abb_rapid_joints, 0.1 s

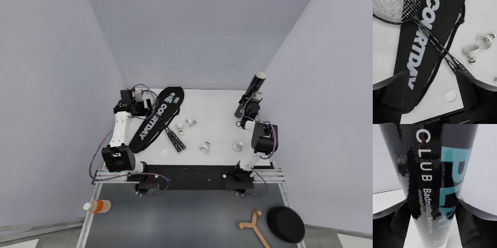R joints -13 103 49 59 4 1, 506 -413 203, 96 -25 10, -25 -97 1, 68. L joints 7 83 76 -44 20 1, 360 294 209, 64 -25 -72, -12 -97 23, 86. Camera -172 45 965, 51 -2 -86, 0 -100 2
T_ROB_R: MoveAbsJ [-13.3,102.6,49.0,59.3,3.8,1.0], vmax, fine, tool0;
T_ROB_R: g_MoveTo 67.7;
T_ROB_L: MoveAbsJ [7.2,82.8,75.8,-44.0,20.1,1.3], vmax, fine, tool0;
T_ROB_L: g_MoveTo 86.0;

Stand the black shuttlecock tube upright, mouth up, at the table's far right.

T_ROB_R: MoveAbsJ [-13.3,102.2,49.6,60.2,3.8,1.3], vmax, fine, tool0;
T_ROB_R: g_MoveTo 27.1;
